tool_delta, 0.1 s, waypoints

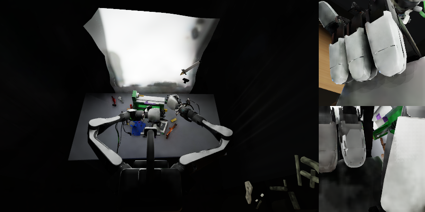R 162 1115 707, 10 87 48, 89 14 -44, 31, tips 39 103 69, 43 46 74, 26 76 4, 40 74 -8, 53 73 -26. L 48 1136 536, 49 75 -43, 82 -57 -4, 42, tips 36 -107 72, 35 -39 75, 20 -73 12, 33 -72 -2, 47 -71 -16. Camera 1301, 2 86 51, 100 -2 0

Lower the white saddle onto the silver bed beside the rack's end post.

R497497499500500499506t500499500i500501500m500500500 L495467539516491499497t500500500
